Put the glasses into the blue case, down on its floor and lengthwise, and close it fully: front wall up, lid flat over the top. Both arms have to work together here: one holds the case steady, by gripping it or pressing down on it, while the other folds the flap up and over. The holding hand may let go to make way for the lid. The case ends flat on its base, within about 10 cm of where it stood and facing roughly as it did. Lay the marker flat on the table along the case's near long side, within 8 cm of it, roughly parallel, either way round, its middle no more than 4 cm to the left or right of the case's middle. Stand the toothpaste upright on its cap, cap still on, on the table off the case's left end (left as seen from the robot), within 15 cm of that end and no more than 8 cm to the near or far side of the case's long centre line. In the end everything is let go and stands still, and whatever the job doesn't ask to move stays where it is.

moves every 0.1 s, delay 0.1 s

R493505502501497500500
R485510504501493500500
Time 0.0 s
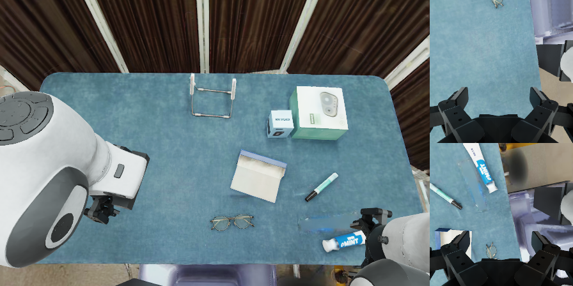C568 R577642249500600498476498403085e550556136 L456641279499600498477498403085e428556165

R473519506502488501500
R463527507502484501500
R463529506502485502500
R461532506502484502500
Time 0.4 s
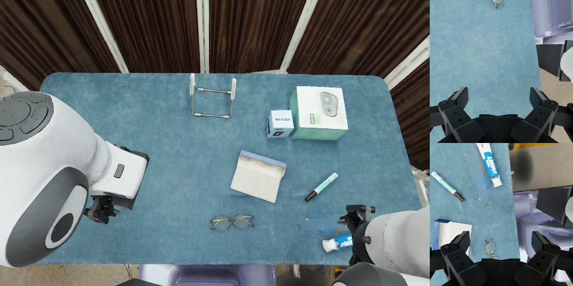C568 R571645252500600501487501401085e551556136 L456641279499600498477498403085e428556165

R460532507502483503500
R461532508502484503500
R460533509502483503500
R459534509501482502500
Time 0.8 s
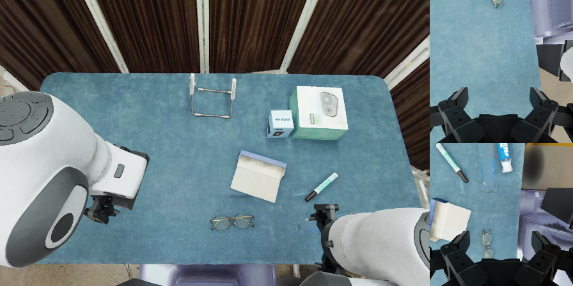C568 R560652254499600505503505400085e554555137 L456641279499600498477498403085e428556165

R460533508501483502500
R459534508501483502500
R458535508501483503500
R461534508501483503500
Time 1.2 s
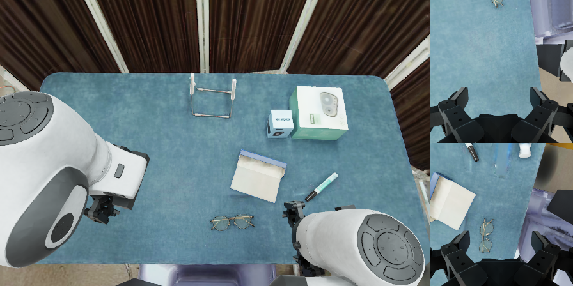C568 R549659257498600508521508403085e557553142 L456641279499600498477498403085e428556165

R460535508500483503500
R460535508501482502500
R461534507501483502500
R460535507501483502500
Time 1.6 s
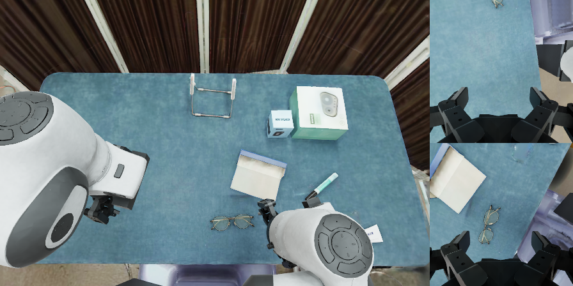C568 R539666260495599510536511407085e558551149 L456641279499600498477498403085e428556165

R459536507500483502500
R461534507500484502500
R461536508500484502500
R460536510501483502500
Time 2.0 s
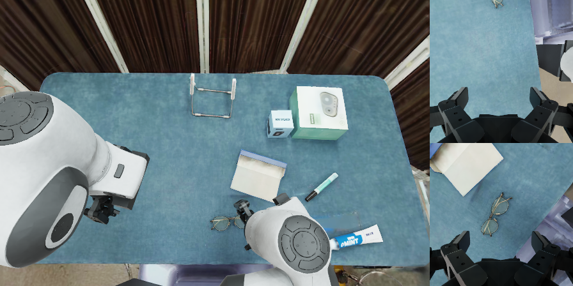C568 R528674262493599512551514415085e558548160 L456641279499600498477498403085e428556165

R460536511501483502500
R465539510500486501500
R472540508499490501500
R479538506498493501500
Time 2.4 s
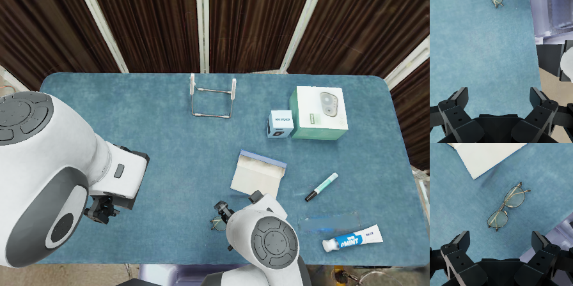C568 R517683265490598514565518426085e554548174 L456641279499600498477498403085e428556165

R484534505498495501500
R487529505498496501500
R490524504499497501500
R492520503
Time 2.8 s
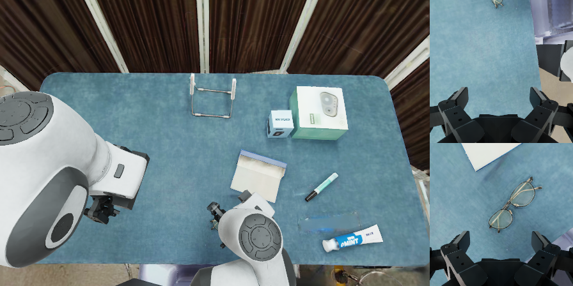C568 R514691266489598513569517430085e551549184 L456641279499600498477498403085e428556165

R493518501
R494517501
R494517500
R495517501
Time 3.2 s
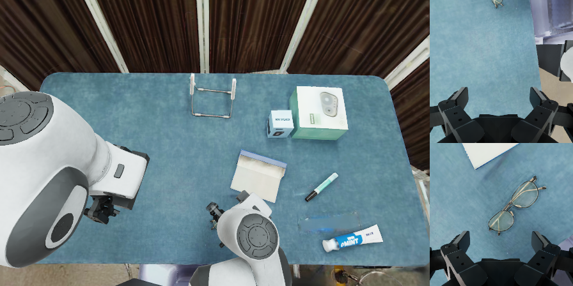C568 R513695266489598514570518431085e549550188 L456641279499600498477498403085e428556165

R495516501
R495513501
R494510501
R494508501
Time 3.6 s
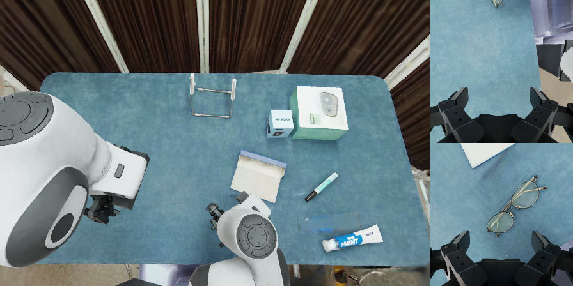C568 R513697266488598513570518431085e549551191 L456641279499600498477498403085e428556165

R495507500
R495507500
R495508500
R495508500
R495508500
R495508500
R495508500
R496507500
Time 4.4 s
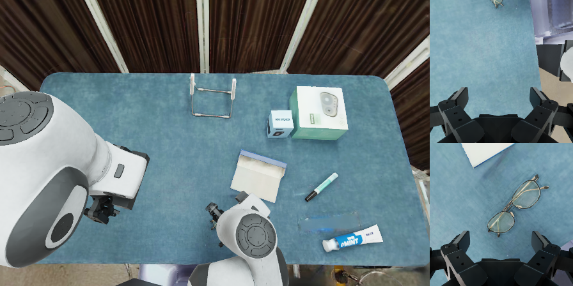C568 R513697266488598513570518431085e548551191 L456641279499600498477498403085e428556165

R497505500
R499503501
hold
hold
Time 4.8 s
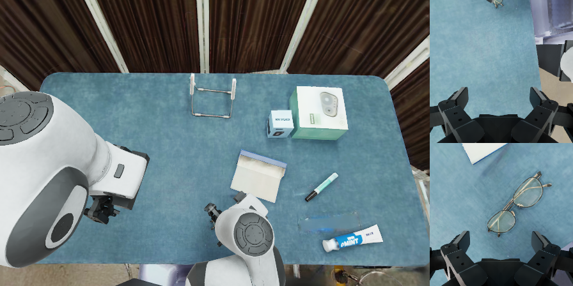C568 R512699266488598512570517431085e548552193 L456641279499600498477498403085e428556165

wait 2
R500506503
R499513507
R499519507
R499524506
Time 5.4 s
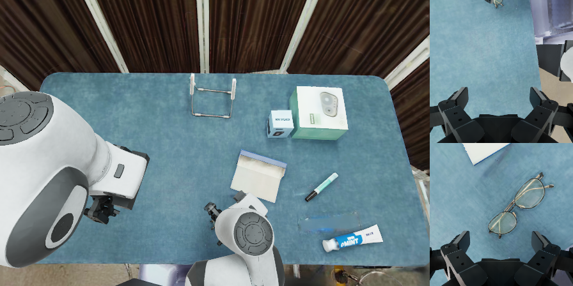C568 R512700267488598513570518431085e547553195 L456641279499600498477498403085e428556165

R500520504
R500518503
R500514503
R500512503
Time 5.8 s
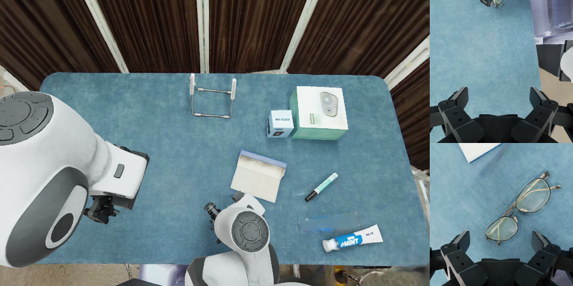C568 R511706268488598513570517431085e545555202 L456641279499600498477498403085e428556165

R501508502
R501507502
R502508502
R502508503
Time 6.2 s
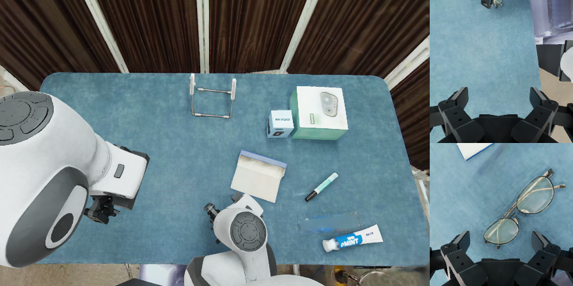C568 R511709268488598512570517431085e544557205 L456641279499600498477498403085e428556165

R502509503
R502507503
R502504503
R502502503
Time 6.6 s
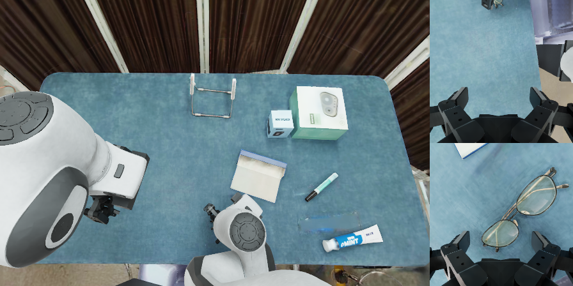C568 R511711268488598513570517431085e543558207 L456641279499600498477498403085e428556165

R502500503
R502499502
R502499502
R502499502
R503499502
R503499502
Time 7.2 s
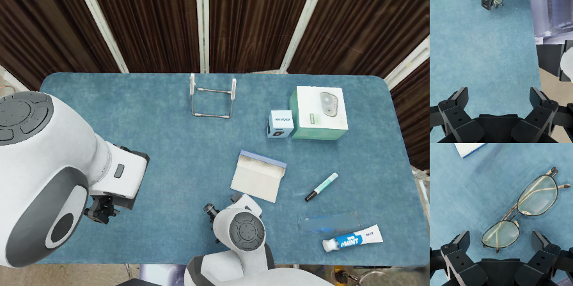C568 R511712268488598512570517431085e543558208 L456641279499600498477498403085e428556165

R502500502
R502500501
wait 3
R502500501
hold
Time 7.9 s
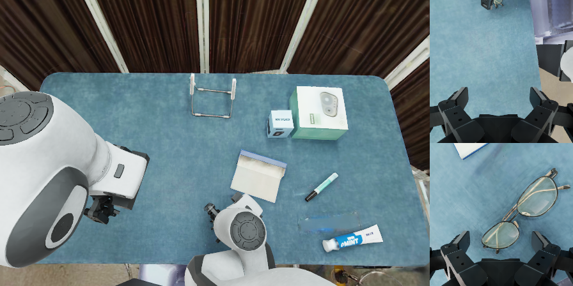C568 R511712268488598513570517431085e543558208 L456641279499600498477498403085e428556165

hold
hold
hold
hold
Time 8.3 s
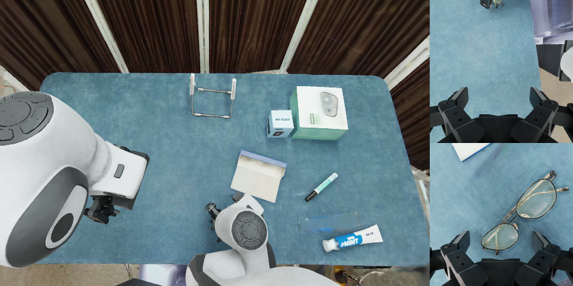C568 R512712269488598513570518431085e544558208 L456641279499600498477498403085e428556165

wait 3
R500500500500499500460
R500500500500499500460
R500500500500499500460
R500500500500500500460
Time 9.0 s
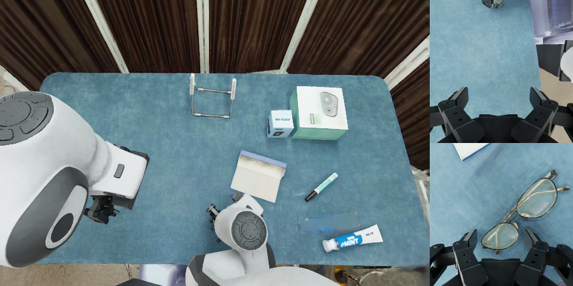C568 R512712268488598512570518431066e544558208 L456641279499600498477498403085e428556165

R500500500500500500460
R501500500500500500460
R501500500500500500460
hold
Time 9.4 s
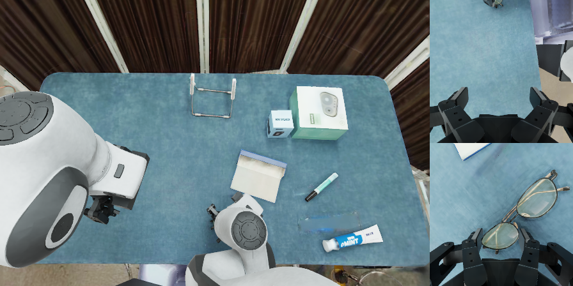C568 R511712269487598513570518431050e544558208 L456641279499600498477498403085e428556165

hold
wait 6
R500491499 L507505506499499497460
R500481499 L513510512498499495460
R503469504500501500490 L523518521496497491460
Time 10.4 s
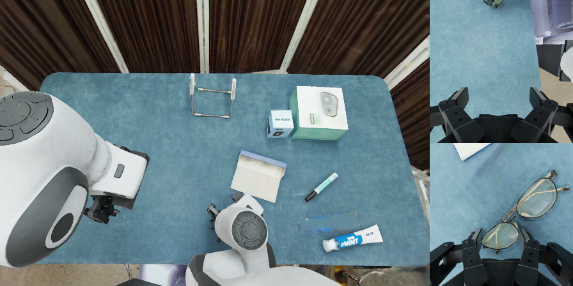C568 R512712269487598513570518431049e544558208 L456641279499600498478498403077e428555166

R506458509499503500490 L530525529494497488460
R508452512499504500490 L532528532493497488460
R515458522500507499490 L533530535492497488460
R521467529500510499490 L534530537492498487465
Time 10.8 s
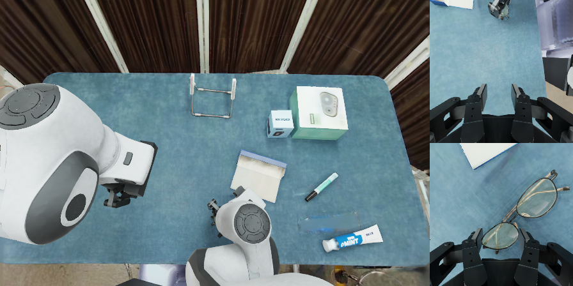C568 R512705272487598513569518430049e546556203 L463646284510599496481498402027e429552174

R525478534500513499490 L535529538492498487481
R519487525499510499490 L525522530494499490495
R518491526499510499490 L525522530494498490500
R517494529498511499490 L528522530494498489500
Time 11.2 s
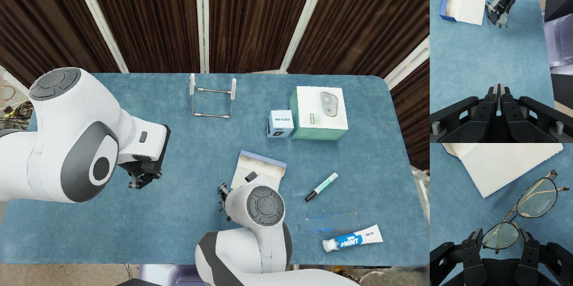C568 R519698281488598515563519425049e549554200 L471653293521597490483493402001e432549190

R519496536498513499490 L532524533494497488500
R515498529498510499490 L524521527496498491499
R516499532498510499490 L525523529496498491499
R517500534498511499490 L527525531495498489499
